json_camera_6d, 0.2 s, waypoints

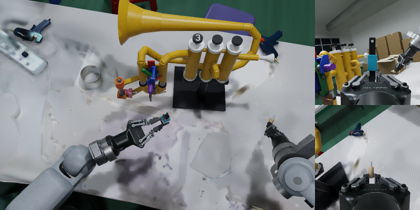R 393 68 942, 15 -37 92, 73 66 14, 13. L 26 46 849, 90 -44 9, 44 88 -17, 15. Camera 1046, 0 -42 -91
{"right": {"position": [0.393, 0.068, 0.942], "rotation": [0.661, -0.651, -0.372, 0.734, 0.664, 0.142], "gripper": 0.013}, "left": {"position": [0.026, 0.046, 0.849], "rotation": [0.003, -0.189, -0.982, 0.444, 0.880, -0.168], "gripper": 0.015}}

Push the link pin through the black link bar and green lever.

{"right": {"position": [0.363, 0.063, 0.928], "rotation": [0.662, -0.651, -0.371, 0.735, 0.661, 0.152], "gripper": 0.000}, "left": {"position": [0.018, 0.039, 0.846], "rotation": [0.013, -0.208, -0.978, 0.505, 0.845, -0.173], "gripper": 0.000}}
